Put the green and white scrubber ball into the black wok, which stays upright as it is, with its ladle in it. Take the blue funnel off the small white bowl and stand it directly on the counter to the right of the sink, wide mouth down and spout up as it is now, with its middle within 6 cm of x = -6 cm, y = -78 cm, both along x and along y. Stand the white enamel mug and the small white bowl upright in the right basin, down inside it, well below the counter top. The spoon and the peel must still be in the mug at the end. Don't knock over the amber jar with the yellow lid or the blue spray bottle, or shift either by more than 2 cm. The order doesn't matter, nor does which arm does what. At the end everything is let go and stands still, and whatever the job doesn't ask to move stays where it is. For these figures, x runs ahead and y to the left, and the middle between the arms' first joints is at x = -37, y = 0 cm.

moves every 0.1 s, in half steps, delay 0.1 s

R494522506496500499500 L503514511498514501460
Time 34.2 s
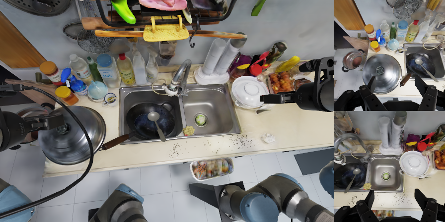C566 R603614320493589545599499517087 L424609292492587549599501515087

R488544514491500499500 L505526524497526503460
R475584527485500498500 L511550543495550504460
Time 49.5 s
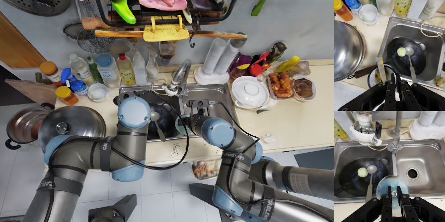C566 R544668317496589546600500508015 L482661307486596524591503542006

R663504501500526500490 L648568505499468504493
R664504502502526499490 L650566511499468502493
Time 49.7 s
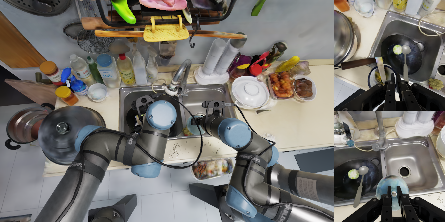C566 R559668317500589546600500500015 L496667307482596522586504551006

R662506505500524500490 L649564517501468502493
R661506507500526500490 L649562528499468502493
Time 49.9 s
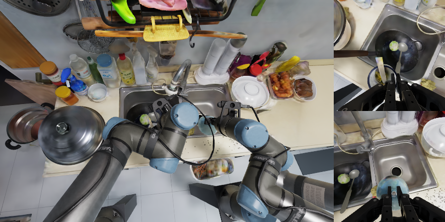C566 R574669317504588546600500492015 L510673308479596520580505559006

R661506507500526500490 L648560532499470502493
R662506509502526499490 L646556546499470502493
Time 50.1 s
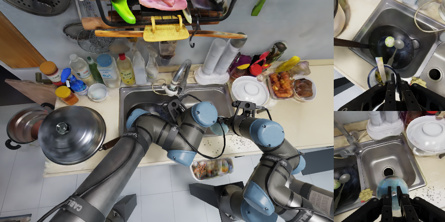C566 R589669318508589546599500483015 L523678311477596518574505567006

R662508509500526500490 L645552552499470502493
R662508511500528500490 L639546566499472502493
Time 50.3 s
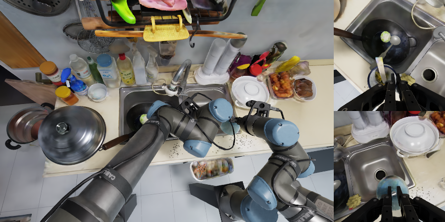C566 R604670319512588545597500475015 L537683315475595516567506574006

R662508511500528500490 L638544575500472500493
R660506512500526500490 L626554577500476500493
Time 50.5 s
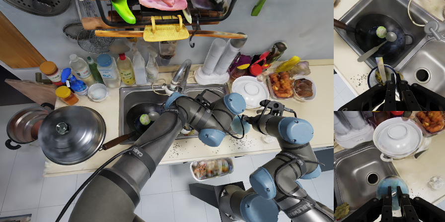C566 R619671320516588544594499467015 L550687322473595513560506580006

R660508512500526500490 L616566573500476500493
R660508512500526500490 L592592562498482501493
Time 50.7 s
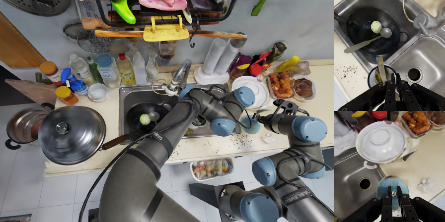C566 R634671321520588542591500459015 L561691329472595511553506584006

R662508511500528500490 L575612553498486501493
R662506511500528500490 L548640535498492501493
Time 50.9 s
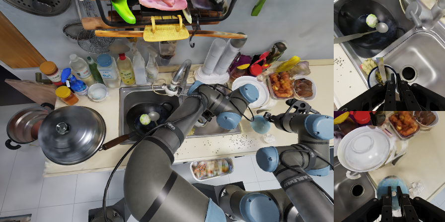C566 R649672322523588541587499451015 L569700335471595509548506587006

R662508511500528500490 L533654527500494500493
R660520510500526500490 L515660514
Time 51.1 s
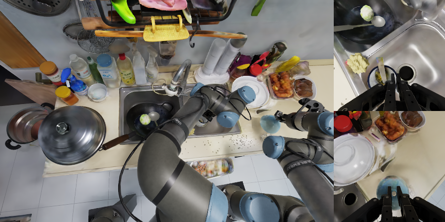C566 R664673323527588538582499443015 L574712339471595508546506589006

R658530510500524500490 L507654510
R642554507500520500490 L501628504
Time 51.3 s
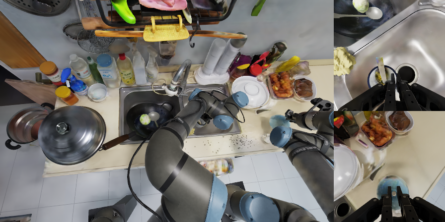C566 R679675323530588536578499437015 L575726341471595508545506589007

R629570505500516500490 L498610501
R592578499500510500490 L496578501
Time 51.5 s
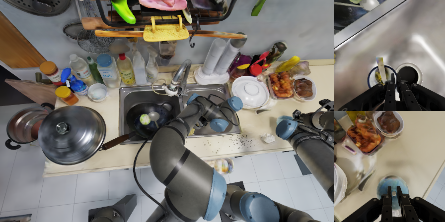C566 R692680324532588534573499432015 L575738341471595508545506589007

R566572499500508500490 L496564499
R537558499 L498544501
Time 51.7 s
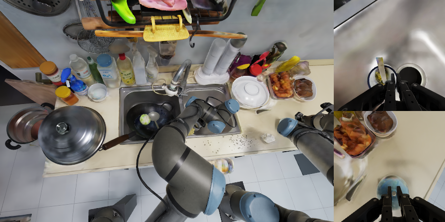C566 R700687324533588533571499430015 L575745341471595508545506589007

R529550498 L500536500
R517534501 L500520500
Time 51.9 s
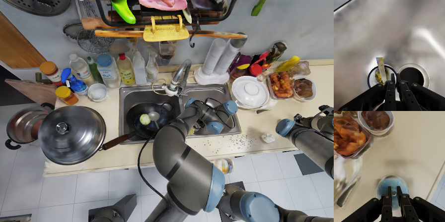C566 R703692324534588532570499429015 L575748341471595508545506589006

R513528500 L498510499
R506516500
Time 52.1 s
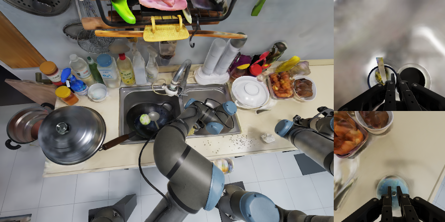C566 R705696324534588532570499429015 L575750341471595508545506589006

R504508499
hold
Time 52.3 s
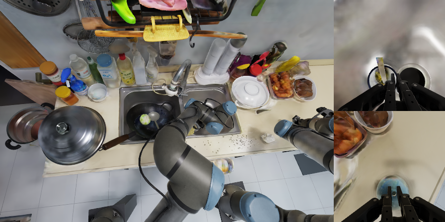C566 R705697324534588532570499429015 L575750341471595508545506589006

hold
hold
R500500500500500500517 L500502500500500500515
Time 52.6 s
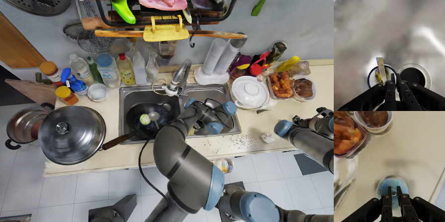C566 R706697324534588532570499429015 L575750341471595508545506589006

R500498500500500500517 L500500500500500500515
R498474501500500500517 L500476500500500500515
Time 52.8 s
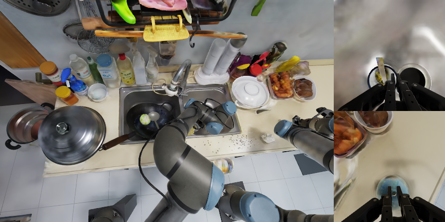C566 R706697324534588532570499429019 L575750341471595508545506589011

R496450501500500500509 L499450498500500500505
R484410501500498500500 L501406496
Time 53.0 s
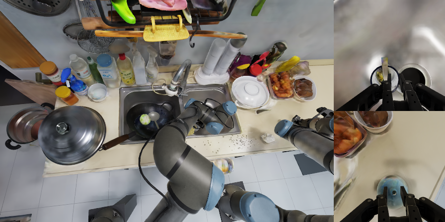C566 R705695323533589532570499429032 L575748341471595508545506589021

R468392499500496500500 L503378495
R426400497500488500500 L502352493
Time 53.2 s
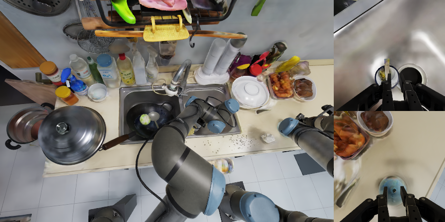C566 R704687323533589532571499429032 L575740341471595508545506589021

R394426495500484500500 L504342493
R359462491498478501500 L494338487
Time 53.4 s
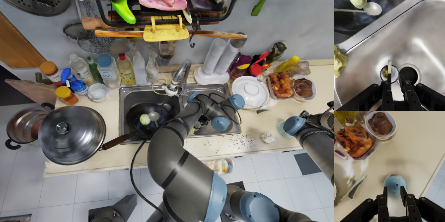C566 R697678323532589533573499432032 L574727340471595508545507589021

R350478489496476501500 L486338481
R342490488497472503500 L465352467500498500500
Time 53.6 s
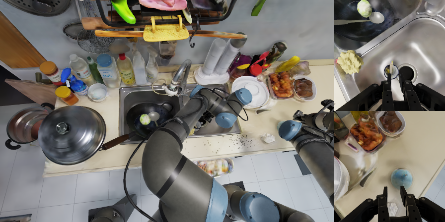C566 R684675322529589535578499437032 L574712339471595508545506589021

R342490490497474503500 L450366459
R342490488497474503500 L424396444500494500500
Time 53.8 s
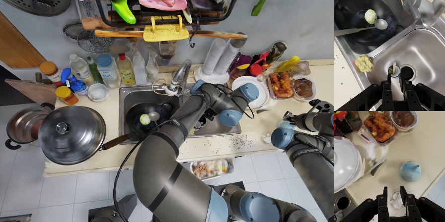C566 R669674321525590536583499444032 L570699336471595507545507589021

R342490490496474501500 L411416435
R342490488496474501500 L389444423502492499500
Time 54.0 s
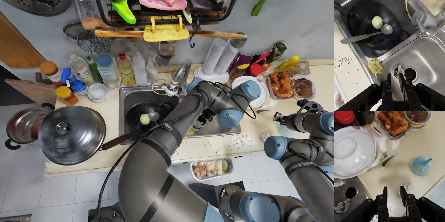C566 R655673320521591537587499451032 L563690331471595507543507590021

R340492488498474501500 L382456421502494499500
R340492488497476503500 L368464423501492498500
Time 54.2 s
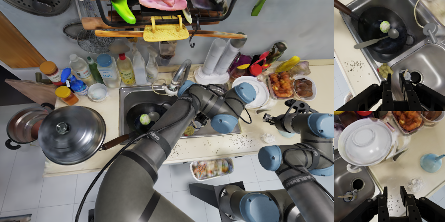C566 R640673318518591537591499459032 L553685324470595507541507591021

R340492490497478503500 L366464430499492498500
R343492491497482503500 L360456440501490496500
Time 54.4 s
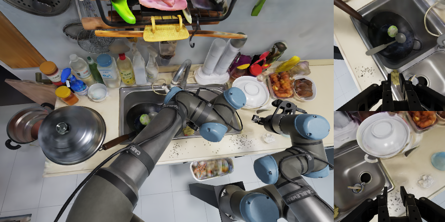C566 R625672317514592537594499466032 L541682316471595506539506592021

R341492494499482504500 L359454449501490498500
R342494496497486505500 L356446460503490495500
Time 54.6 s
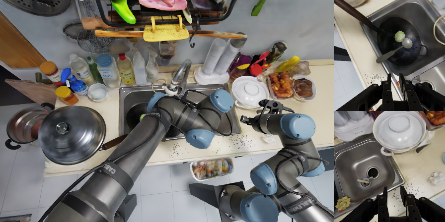C566 R611672316511592537596500472032 L528679311471596505536506593021

R340494496497486505500 L357444468503490495500
R339496499497490505500 L355438477502488493500
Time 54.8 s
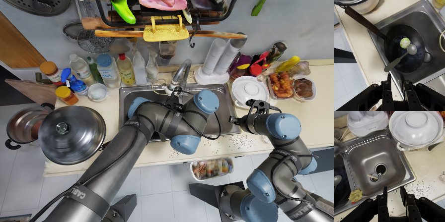C566 R596671316508593537597501476032 L515674307473596505533505594021

R341498498498492507500 L357438483500488494500
R339498501496496507500 L357436489500488494500
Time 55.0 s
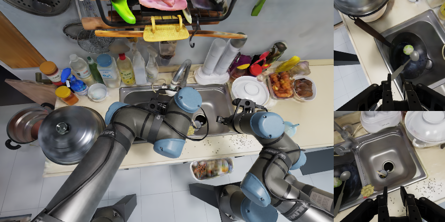C566 R581671316505593536598503480032 L501668306474597504530504595021

R341498500497498509500 L359434491502488493500
R340500503497500509500 L358436493502488493500
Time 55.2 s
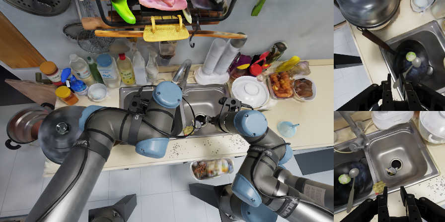C566 R567671316502594535598505481032 L488662305476597503526503596021

R340502505499502509500 L355438492502488493500
R339502505499504509500 L353446490500488494500
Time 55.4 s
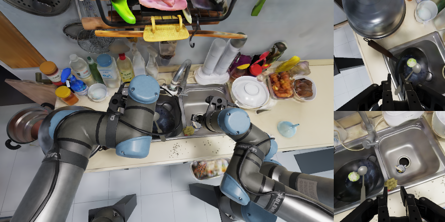C566 R552671316499594534598508480032 L475657304478598503522502597021

R339502505497506509500 L350448489502488493500
R340504511497506509500 L350456489500490494500
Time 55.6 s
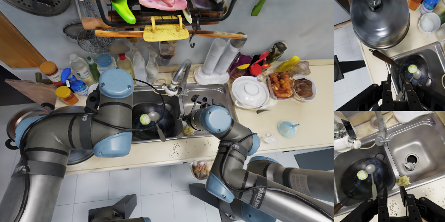C566 R538672317497594533597510479032 L461652303480598502519502598021

R340506515497504509500 L348458490502492493500
R341510521498504507500 L348466488500492494500
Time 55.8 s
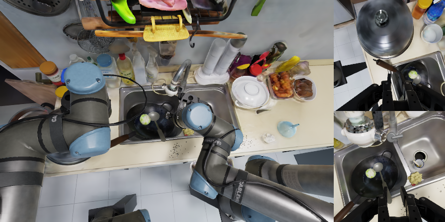C566 R523672318495595532596513477032 L447648302482598502516501599021

R342510525498504507500 L345470485502492493500
R343514535498504507500 L344478483500492494500
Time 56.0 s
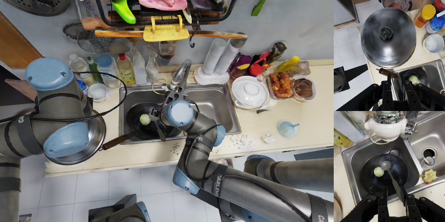C566 R509673320493595532596515476032 L433645301484599502513500599021

R347516540498504507500 L344486483500492494500
R349520548497504505500 L346492482499494496500
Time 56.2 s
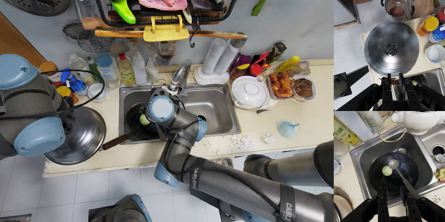C566 R495674323492595531595517474032 L419644299486599501511500599021

R351520552 L346496482501494496500
R353524559499502504500 L359498484501496496500
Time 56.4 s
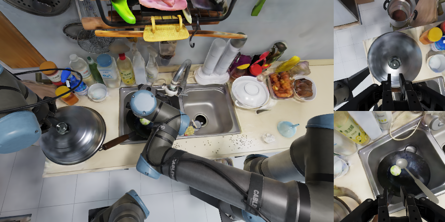C566 R481676328491595531595518473032 L405643298488599501509500600021

R358526564 L374498486501494496500
R365530572 L405498489
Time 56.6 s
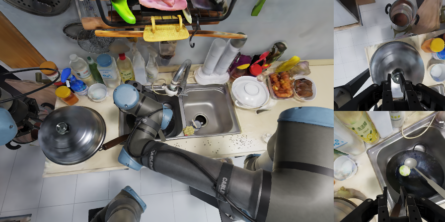C566 R467678333490595531594519473032 L392643296489599501507500600021

R367530578 L424498490499496496500
R383530575 L448498495
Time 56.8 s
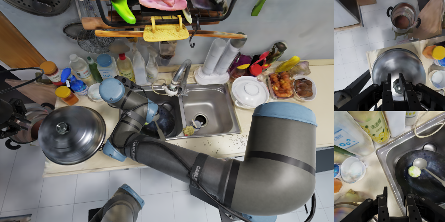C566 R455681340489595531594520472032 L383643295490599500506500600021

R398528569 L456498494
R425522554 L479498498
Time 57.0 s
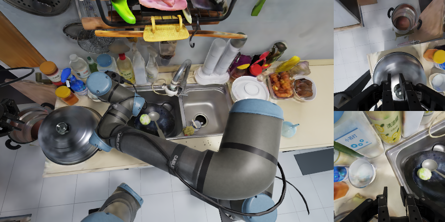C566 R444683347489595531594520472032 L378643294491600500505501600021

R438518544 L489498499
R457512530
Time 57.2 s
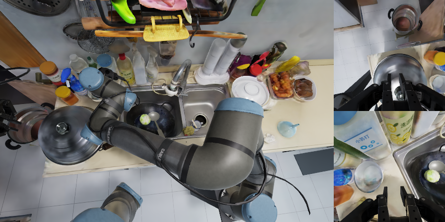C566 R437685352489595531594520472032 L376643294491600500505501600021

R466510525
R483504513
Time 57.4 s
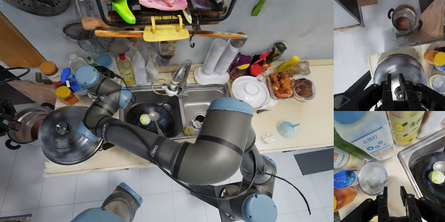C566 R433686354489595531594520472032 L376643294491600500505501600021

R494502506
hold
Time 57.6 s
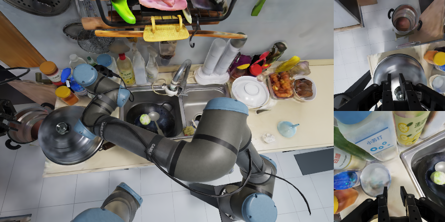C566 R431687356489595531594520472032 L376643294491600500505501600021

hold
R494518508498512501500 L501498502500500500540
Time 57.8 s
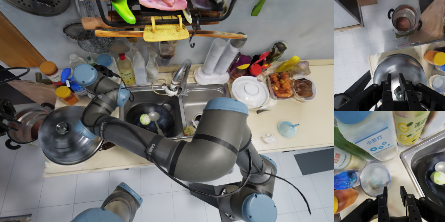C566 R431687356489595531594520472032 L376643294491600500505500600021

R486536515498522501500 L501498502500500500540
R486556521500520500500 L500500500500500500540
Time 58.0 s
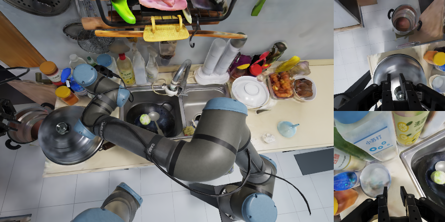C566 R431689356490595530593520469032 L376643294491600500505500600029

R490562522502510499500 L502502499500500500540
R493556519 L502502499500500500539
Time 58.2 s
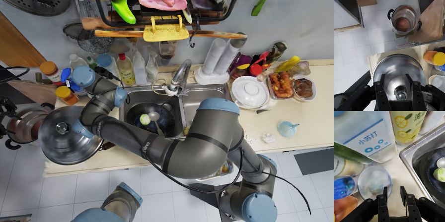C566 R430694358492595531591520463032 L376643294491600500505500600055

R495548518 L500500500500500500526
R496532514 L500500500500500500514
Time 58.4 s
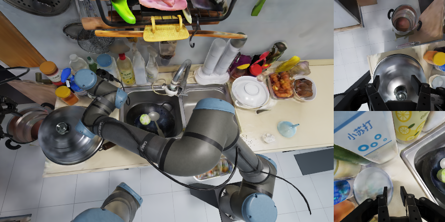C566 R429699360492595531591520463032 L376643294491600500505500600079

R497528511
R499514504
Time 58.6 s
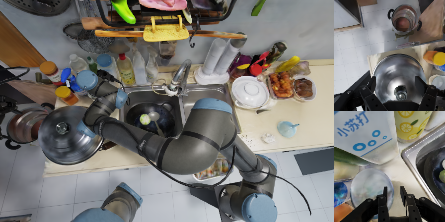C566 R429702361493595531591520462032 L376643294491600500505500600087

R499506502
hold
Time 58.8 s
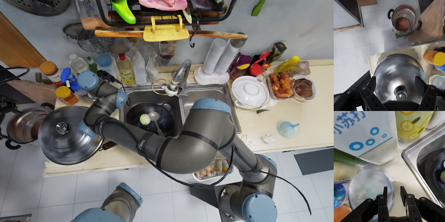C566 R429703362493595531591520462032 L376643294491600500505500600087

hold
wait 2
R500500500500500500468
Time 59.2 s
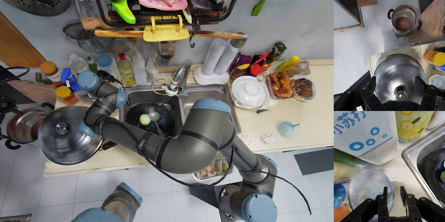C566 R429703362492595531591520462032 L376643294491600500505500600087

R500500500500500500468
R500500500500500500470
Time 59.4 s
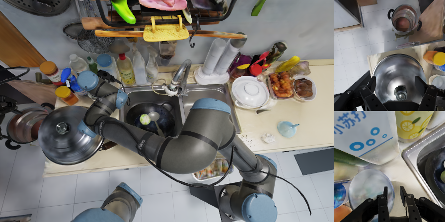C566 R429703362492595531591520462023 L376643294491600500505500600087

R500500500500500500485
R503484497500500500494
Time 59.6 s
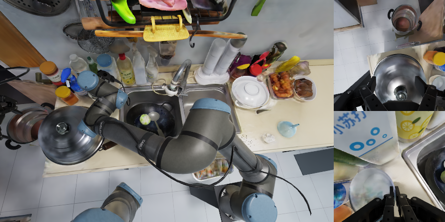C566 R429703362492595531591520462006 L376643294491600500505500600087

R505468494500500500494
R517438488500500500494
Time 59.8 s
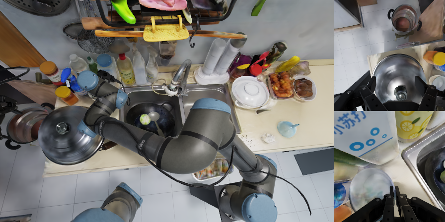C566 R429702361493595531591519462006 L376643294491600500505500600087

R526418484
R537412478
